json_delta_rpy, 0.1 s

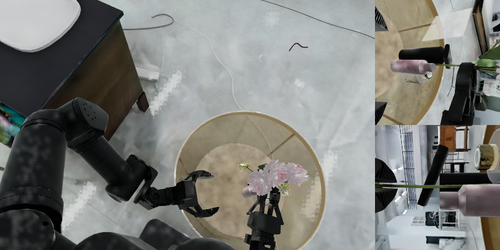R 365 -104 219, 98 21 -3, -21 98 0, 8. L 277 22 140, 55 -72 -42, -80 -60 0, 94. Camera 142 65 989, 33 18 -93, 48 -87 0

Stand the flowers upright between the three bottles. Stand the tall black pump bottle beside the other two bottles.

{"right": {"position": {"x": 0.2, "y": 0.2, "z": -3.1}, "grip": 0.00}}
